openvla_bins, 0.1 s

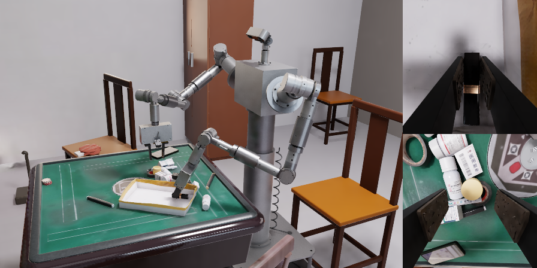R -216 108 1895, 1 94 34, -94 13 -33, 54. L -109 263 1720, -41 81 42, 27 -34 90, 17. Camera 862, 0 -94 -34

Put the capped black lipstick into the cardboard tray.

128 128 128 128 128 128 173 128 128 127 128 127 129 35
